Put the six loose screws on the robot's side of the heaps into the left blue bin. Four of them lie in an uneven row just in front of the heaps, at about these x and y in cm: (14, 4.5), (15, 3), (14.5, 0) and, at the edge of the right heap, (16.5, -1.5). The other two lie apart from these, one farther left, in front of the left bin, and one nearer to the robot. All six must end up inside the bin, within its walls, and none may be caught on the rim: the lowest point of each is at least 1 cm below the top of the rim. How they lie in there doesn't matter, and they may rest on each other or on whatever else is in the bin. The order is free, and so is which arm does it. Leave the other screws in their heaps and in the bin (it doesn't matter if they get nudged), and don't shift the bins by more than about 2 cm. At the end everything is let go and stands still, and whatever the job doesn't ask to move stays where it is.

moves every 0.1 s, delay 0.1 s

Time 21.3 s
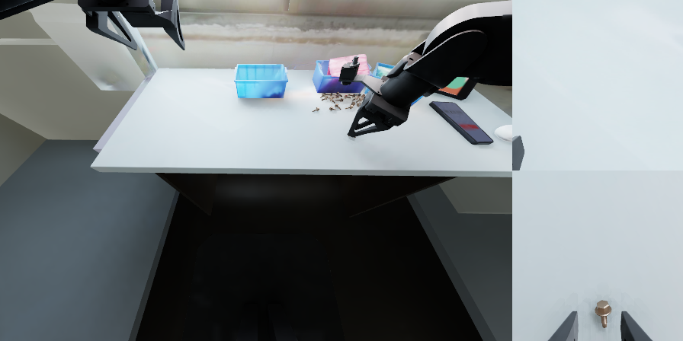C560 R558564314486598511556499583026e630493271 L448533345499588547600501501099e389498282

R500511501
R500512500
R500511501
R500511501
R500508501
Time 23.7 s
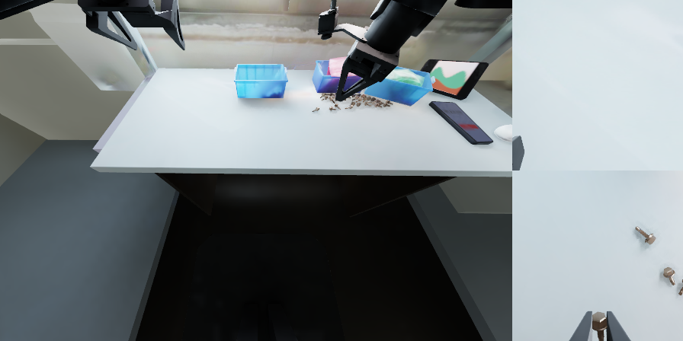C560 R542547327486599508546499589008e616484283 L448533345499588547600501501099e389498282

R474484525501496501493e470482517
R471487526500496501493e466482518
R476488526501497499493
R476491526501497500493
R474494527500496500493
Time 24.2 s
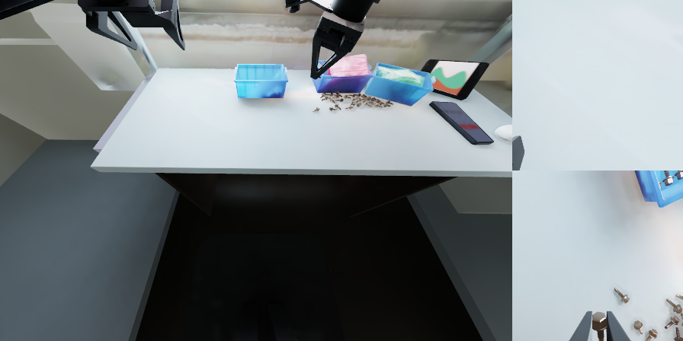C560 R530542338484598508538499593008e601479292 L448533345499588547600501501099e389498282

R473497524500496500493
R471500524499497501493e464495517
R471499525500496502493e462496516
R475501526501497499493
R475503526500497500493
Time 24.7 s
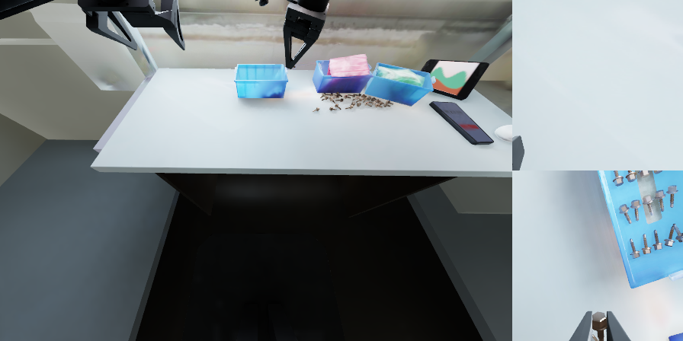C560 R516542348483598506529499596008e586479300 L448533345499588547600501501099e389498282

R474509526499497500493
R474510524500497500493
R475511523500496500493
R476514524500496501493e462511512
R477515522501498501493e464511510
